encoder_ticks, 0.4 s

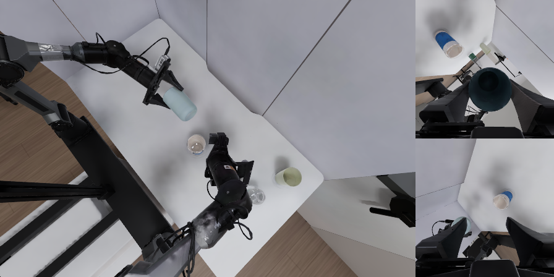R joints -1 84 -68 42 65 29, 331 -184 259, 28 62 -74, -60 -48 -64, 82. L joints -15 96 -63 -87 54 -22, 355 30 270, 27 -91 -32, 75 -1 66, 70. Camera 232 -269 832, 19 20 -96, 74 -67 0
2039,3006,1271,2525,2790,2377,82,1880,3138,1335,1062,2659,1794,70

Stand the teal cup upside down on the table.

2043,3020,1336,2759,2794,2366,85,1880,3138,1335,1062,2659,1794,30
